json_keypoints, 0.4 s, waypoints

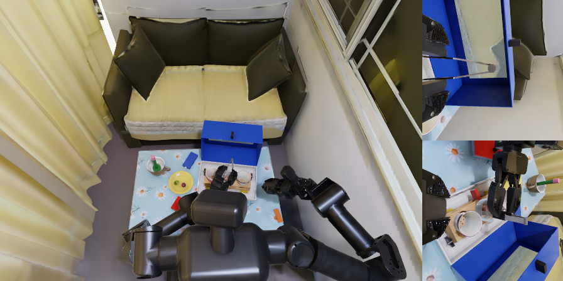R 331 -246 248, 41 59 -70, 82 -57 -1, 0. L 459 -87 174, 84 -48 -26, -50 -87 0, 33. Camera -143 45 1392, 54 -3 -84, -5 -100 1
{"right": {"points": [282.4, -316.8, 332.0, 323.1, -240.5, 248.1, 339.4, -252.0, 248.0]}, "left": {"points": [359.1, -28.9, 205.2, 446.2, -109.8, 174.0, 472.8, -63.6, 174.1]}}

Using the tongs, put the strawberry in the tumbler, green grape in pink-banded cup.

{"right": {"points": [282.4, -316.5, 332.1, 323.0, -240.3, 248.2, 339.4, -251.8, 248.1]}, "left": {"points": [358.8, -28.8, 204.0, 447.2, -107.0, 171.8, 471.0, -65.7, 172.0]}}
